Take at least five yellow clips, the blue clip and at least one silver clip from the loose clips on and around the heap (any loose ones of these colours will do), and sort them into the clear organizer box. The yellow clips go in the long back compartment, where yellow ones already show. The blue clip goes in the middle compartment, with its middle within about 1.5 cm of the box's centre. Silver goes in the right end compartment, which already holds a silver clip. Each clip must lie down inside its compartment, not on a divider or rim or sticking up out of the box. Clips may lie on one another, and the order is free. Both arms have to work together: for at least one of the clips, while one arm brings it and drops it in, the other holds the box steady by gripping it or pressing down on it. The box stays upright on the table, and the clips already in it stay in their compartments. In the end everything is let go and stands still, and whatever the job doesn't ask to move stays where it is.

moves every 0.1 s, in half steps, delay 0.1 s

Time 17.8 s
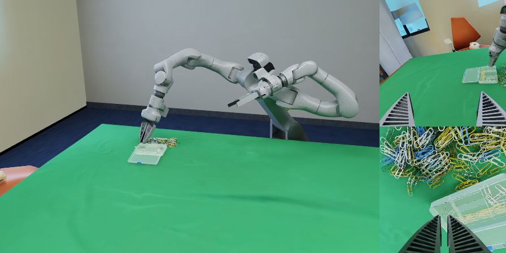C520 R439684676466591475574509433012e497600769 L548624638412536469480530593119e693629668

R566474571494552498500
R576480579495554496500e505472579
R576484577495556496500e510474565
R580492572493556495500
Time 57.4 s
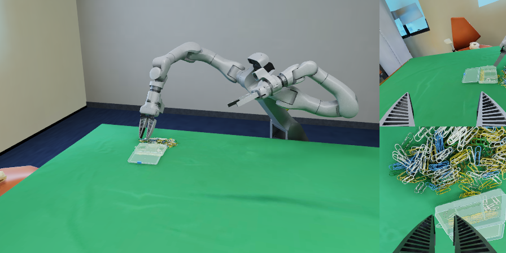C520 R440682683480587456589497455035e498594786 L548624638412536469480530593119e693629668

R513534522503468499500
R508540513505460504500
R505536508503468503500
R504524501502480501500
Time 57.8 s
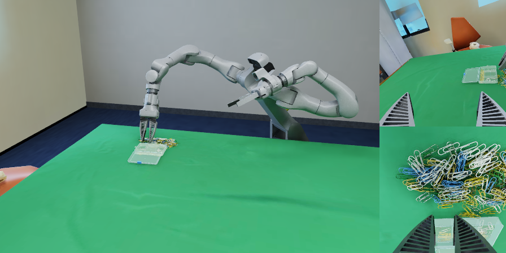C520 R442688687491588454598499480035e497599789 L548624638412536469480530593119e693629668

R499512502502490501500
R497506503
R497504503
R496504505
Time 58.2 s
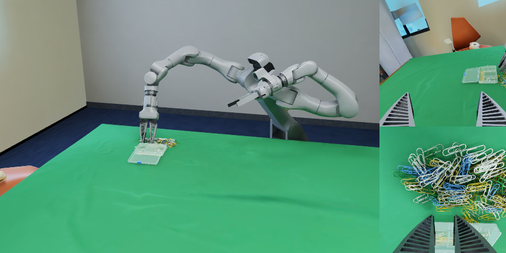C520 R443690686494588454599499486035e497600789 L548624638412536469480530593119e693629668

R496504505
R496502505
R497502503
Re499508504
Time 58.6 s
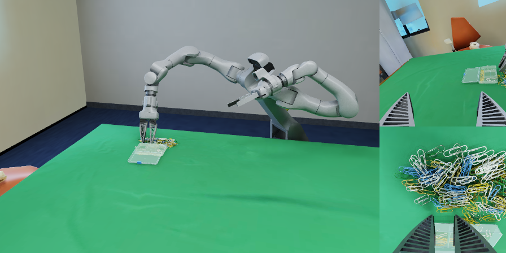C520 R442691686494589454599500486035e497600789 L548624638412536469480530593119e693629668

hold
hold
hold
hold
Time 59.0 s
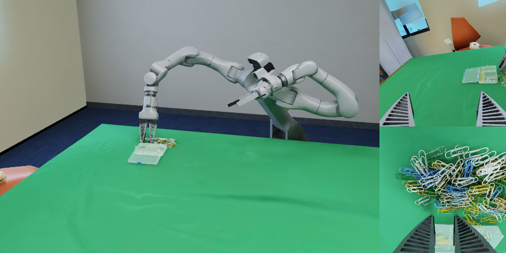C520 R442691687494589454599500486035e497601789 L548624638412536469480530593119e693629668

R503500499500494500500
R503504497500488500500
R501508496497492501500
R501514498
R501514503
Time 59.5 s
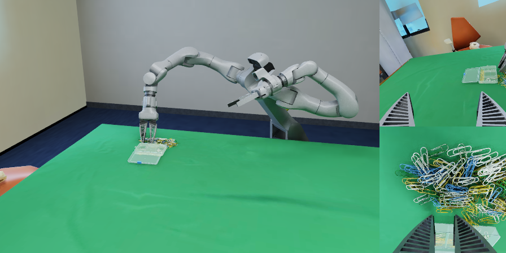C520 R443691686496588453600500491035e496602789 L548624638412536469480530593119e693629668

R501512503
R499508502
R499508502
R499506502
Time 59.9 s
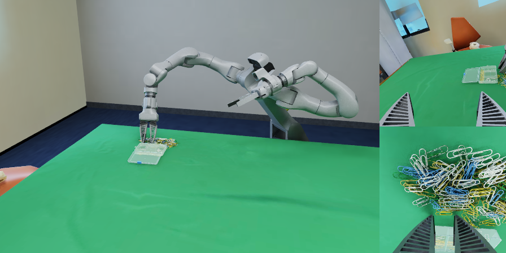C520 R443693686496588453600500491035e496602789 L548624638412536469480530593119e693629668

R499506502
R499506502
R499508502
R500508500
R500506500
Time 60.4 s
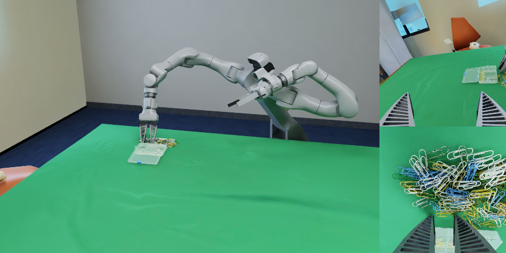C520 R443693686496588453600500491035e496602789 L548624638412536469480530593119e693629668

R500504500
R500504500
R500504500
R500504500
R500504500
R500506500
R500504500
R500504500
R500504500
R500504500
R500504500
R500504500
R500504500
R500504500500500500465
R500504500500500500465
R501506503503500499478
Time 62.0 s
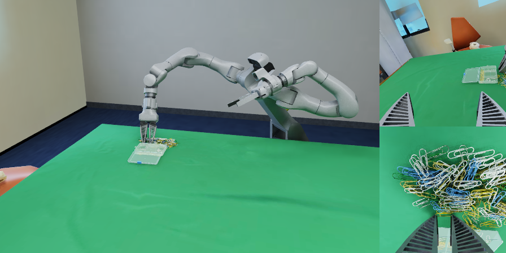C520 R443693686496588453600500491023e496603789 L548624638412536469480530593119e693629668

R501506503503500499478
R501504503500500500478
R501502504
R501498504
